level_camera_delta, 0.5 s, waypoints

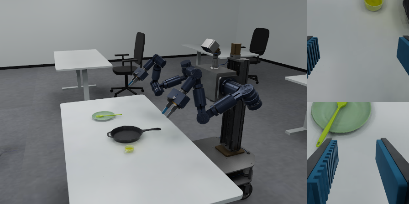R -188 626 2133, -68 68 -28, -38 0 93, 27. L 75 626 1506, -61 75 -25, -38 0 93, 58. Base. Head 0 48. Camera 859, 0 34 94, 100 0 0

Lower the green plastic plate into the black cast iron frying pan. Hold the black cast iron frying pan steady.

R500500500500500500499 L500500500500500500499 B526503500
